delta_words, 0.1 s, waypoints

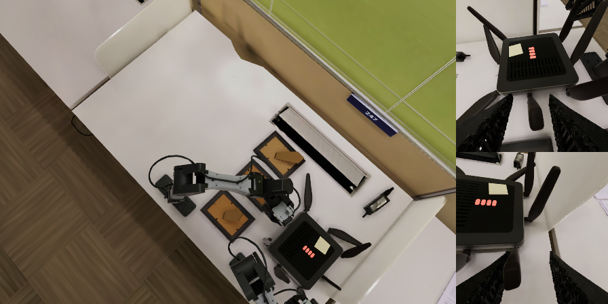R 293 1274 -235, 63 66 40, 63 -15 -76, 59. L 227 1267 68, 50 61 -61, -80 8 -59, 59. Camera 1384, 0 97 26, 100 0 0

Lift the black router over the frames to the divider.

R left 14 down 16 away 27 tipaway 8 ccw 1 tipleft 4 open 6 L right 1 down 19 away 15 tipaway 4 ccw 5 tipleft 2 open 6
